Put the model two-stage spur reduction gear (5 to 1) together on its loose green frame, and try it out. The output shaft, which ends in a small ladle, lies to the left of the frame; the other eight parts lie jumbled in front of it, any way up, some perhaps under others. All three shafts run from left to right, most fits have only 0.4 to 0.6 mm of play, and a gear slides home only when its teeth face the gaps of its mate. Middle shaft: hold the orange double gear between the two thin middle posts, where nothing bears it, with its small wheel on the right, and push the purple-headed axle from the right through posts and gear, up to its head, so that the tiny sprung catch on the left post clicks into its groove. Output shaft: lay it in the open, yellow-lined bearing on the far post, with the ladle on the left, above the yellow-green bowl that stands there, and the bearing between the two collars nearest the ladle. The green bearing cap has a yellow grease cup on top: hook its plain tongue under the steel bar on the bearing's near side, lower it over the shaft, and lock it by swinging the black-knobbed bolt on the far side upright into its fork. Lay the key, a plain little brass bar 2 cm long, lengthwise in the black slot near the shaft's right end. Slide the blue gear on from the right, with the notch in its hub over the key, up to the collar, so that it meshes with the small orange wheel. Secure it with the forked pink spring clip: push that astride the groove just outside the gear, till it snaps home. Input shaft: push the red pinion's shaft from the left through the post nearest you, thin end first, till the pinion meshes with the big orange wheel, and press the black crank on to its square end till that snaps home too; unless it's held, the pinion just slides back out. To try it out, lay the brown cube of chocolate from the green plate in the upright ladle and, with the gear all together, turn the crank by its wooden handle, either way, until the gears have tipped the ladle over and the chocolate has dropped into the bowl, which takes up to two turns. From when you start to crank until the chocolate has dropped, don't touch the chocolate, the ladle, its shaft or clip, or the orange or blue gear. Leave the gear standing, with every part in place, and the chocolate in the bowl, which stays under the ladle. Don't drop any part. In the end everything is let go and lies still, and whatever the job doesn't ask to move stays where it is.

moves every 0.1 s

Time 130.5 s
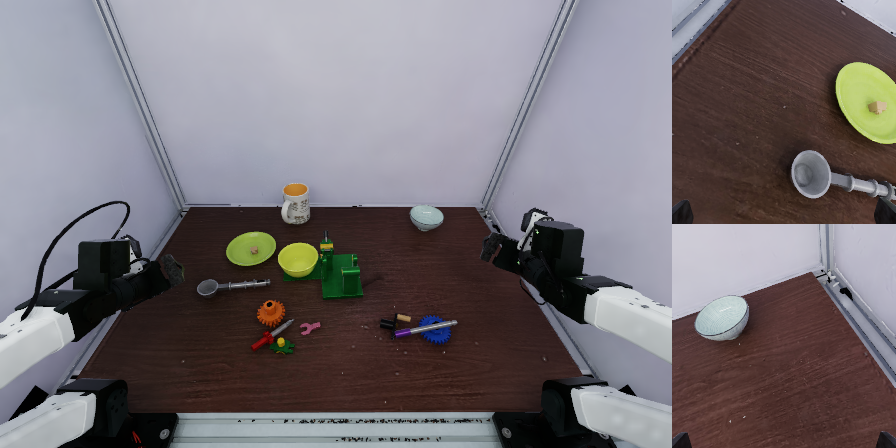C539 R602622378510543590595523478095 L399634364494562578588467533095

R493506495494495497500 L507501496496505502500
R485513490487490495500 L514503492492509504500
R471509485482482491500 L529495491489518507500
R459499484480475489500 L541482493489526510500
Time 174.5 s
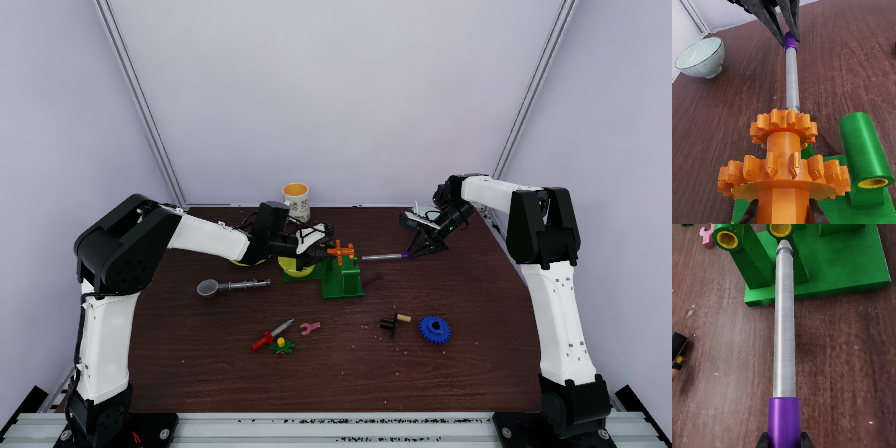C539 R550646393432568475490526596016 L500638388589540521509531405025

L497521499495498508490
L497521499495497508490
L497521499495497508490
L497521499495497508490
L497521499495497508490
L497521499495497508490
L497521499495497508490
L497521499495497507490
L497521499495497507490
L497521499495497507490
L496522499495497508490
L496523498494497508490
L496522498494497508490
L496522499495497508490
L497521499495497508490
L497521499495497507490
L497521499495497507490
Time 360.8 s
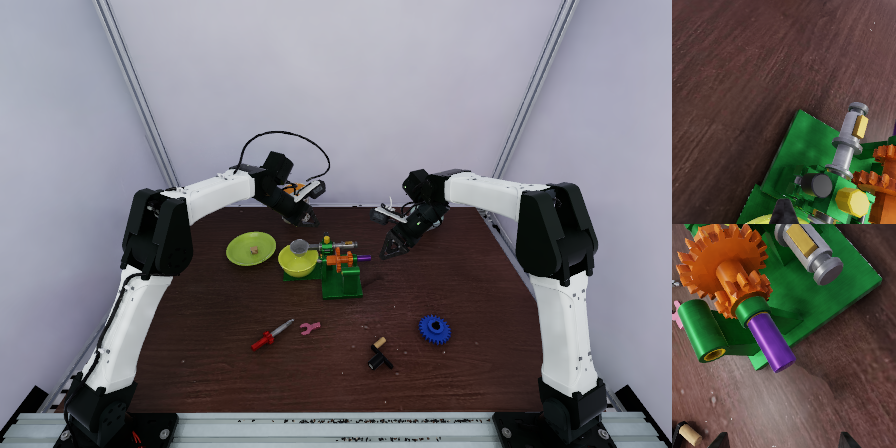C539 R534640385445583489550543575056 L488634412569571516549471418000

R549494438461558463500
R550497439468557463500
R550500442474556462500
R547502446480550465500
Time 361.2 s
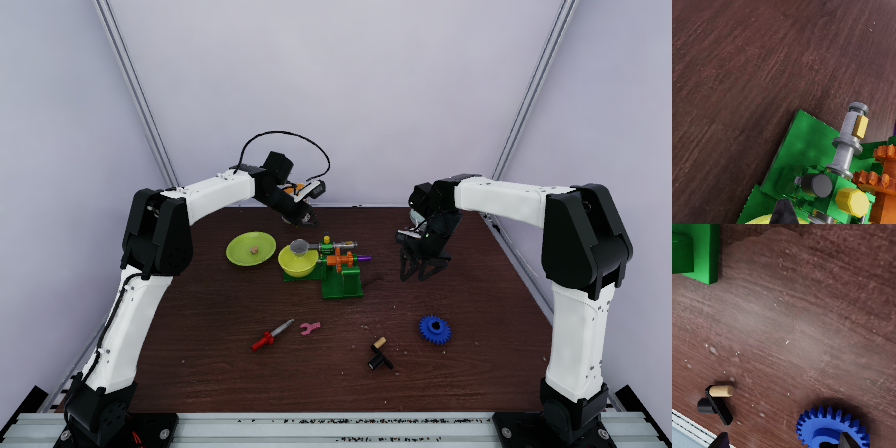C539 R549643366472594479591533524056 L488634412569571516549471418000

R542502452486545468500
R534501461491536474500
R528500467495529478500
R518497476498520485500
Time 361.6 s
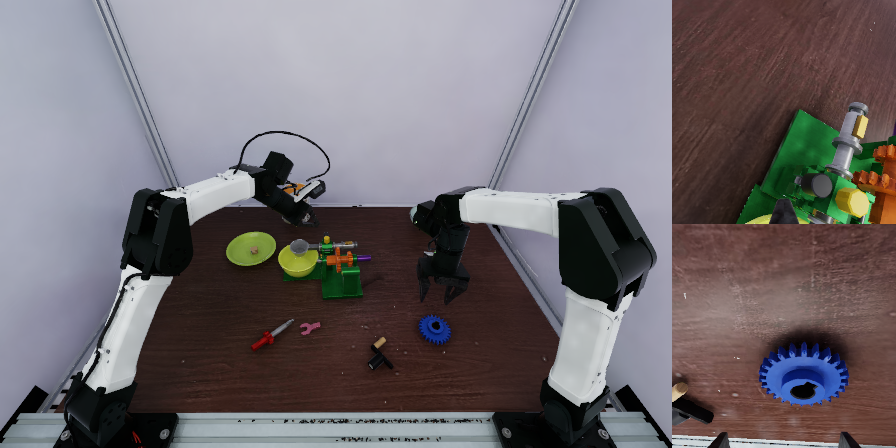C539 R560647354490596473599507490056 L488634412569571516549471418000

R511494482500514490500
R505491489501508495500
R502489494502505498500
R500488495502503500500
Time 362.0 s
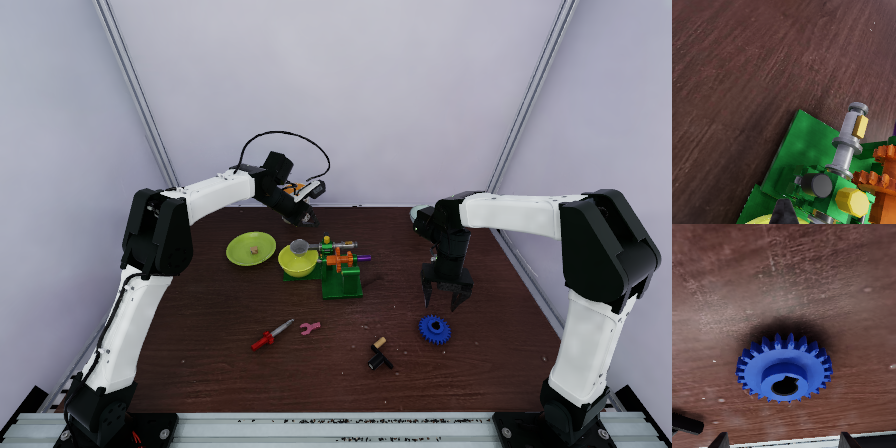C539 R562648351495596472598500483056 L488634412569571516549471418000

R500488495502502501500
R499488495502502501500
R499488495502502501500
R499489496
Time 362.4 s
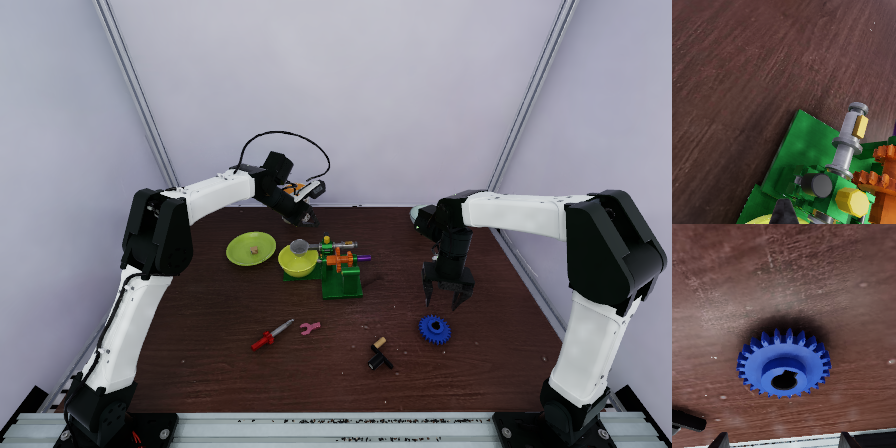C539 R562646351494596474598501481056 L488634412569571516549471418000

R499493496
R499499497
R500502499
R500502500
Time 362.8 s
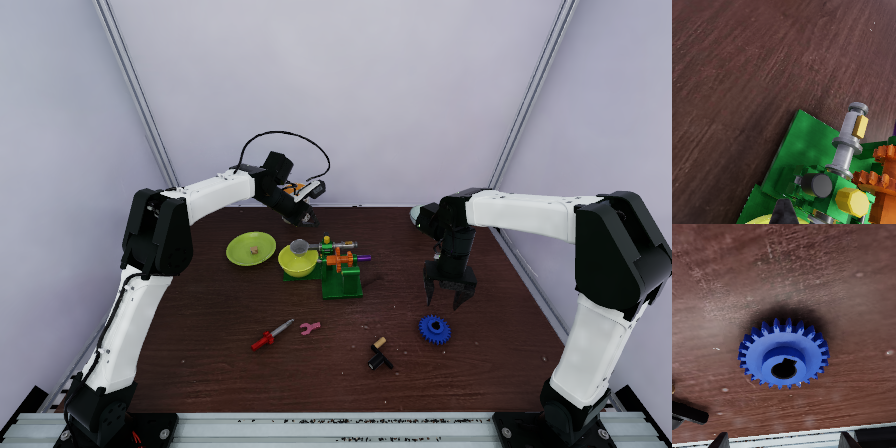C539 R562645350494596474598501481056 L488634412569571516549471418000

R499502501
R499502501
R499502501
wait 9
R497506504503504502500
